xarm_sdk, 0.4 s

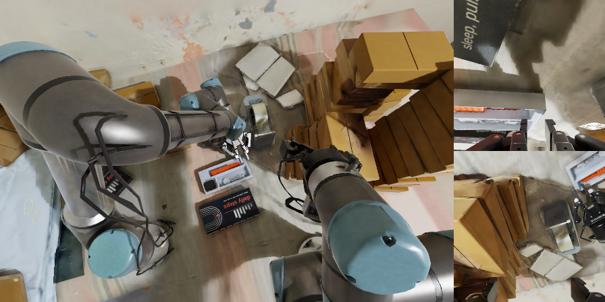R 281 -174 331, 70 -12 -71, 18 98 1, 87. L 347 -26 29, -70 -45 -55, 55 -84 -1, 24. Camera 81 2 761, 37 5 -93, 7 -100 -3
right.set_servo_cartesian([281.2, -174.4, 331.1, 179.5, 45.0, 169.5])
right.set_gripper_position(846)
left.set_servo_cartesian([346.8, -25.9, 28.9, -179.2, 56.4, 33.8])
left.set_gripper_position(235)

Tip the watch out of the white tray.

right.set_servo_cartesian([281.1, -174.3, 330.9, 179.5, 45.0, 169.5])
right.set_gripper_position(845)
left.set_servo_cartesian([346.3, -25.1, 22.8, -179.0, 56.4, 34.2])
left.set_gripper_position(241)
